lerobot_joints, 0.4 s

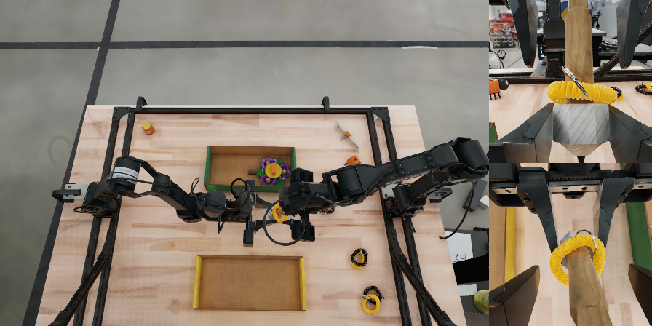R joints 11 87 64 -37 8 11, -46 -96 161, 4 53 -85, 100 -5 1, 66. L joints -6 127 50 74 -5 0, -46 -69 120, -3 -100 -4, -100 3 0, 36. Camera -301 6 1047, 41 1 -91, 0 -100 -1
{"right_j1.pos": 10.8, "right_j2.pos": 86.5, "right_j3.pos": 63.8, "right_j4.pos": -37.3, "right_j5.pos": 7.5, "right_j6.pos": 11.0, "right_grip.pos": 82, "left_j1.pos": -5.7, "left_j2.pos": 127.2, "left_j3.pos": 50.5, "left_j4.pos": 74.1, "left_j5.pos": -4.8, "left_j6.pos": -0.3, "left_grip.pos": 44}

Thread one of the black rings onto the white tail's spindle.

{"right_j1.pos": 11.2, "right_j2.pos": 83.3, "right_j3.pos": 65.5, "right_j4.pos": -42.4, "right_j5.pos": 7.5, "right_j6.pos": 11.0, "right_grip.pos": 100, "left_j1.pos": -5.7, "left_j2.pos": 127.2, "left_j3.pos": 50.5, "left_j4.pos": 74.1, "left_j5.pos": -4.8, "left_j6.pos": -0.3, "left_grip.pos": 0}
